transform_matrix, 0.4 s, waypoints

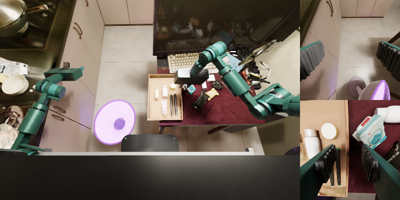R 451 -200 96, 12 4 -99, 1 -100 -4, 39. L 559 452 113, 76 -1 -65, -1 -100 1, 80. Base. Camera 59 -2 842, 37 0 -93, 0 -100 0
right matrix: 0.993 0.012 0.120 0.451 0.007 -0.999 0.044 -0.200 0.120 -0.043 -0.992 0.096; gripper: 0.039
left matrix: 0.653 -0.007 0.757 0.559 0.002 -1.000 -0.012 0.452 0.757 0.009 -0.653 0.113; gripper: 0.080
base: 0.000 0.000 0.000

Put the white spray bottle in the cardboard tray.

right matrix: 0.989 0.007 0.148 0.461 0.005 -1.000 0.019 -0.300 0.148 -0.018 -0.989 0.096; gripper: 0.040
left matrix: 0.652 -0.008 0.758 0.559 0.001 -1.000 -0.012 0.453 0.758 0.008 -0.652 0.113
base: 0.000 0.000 -0.001
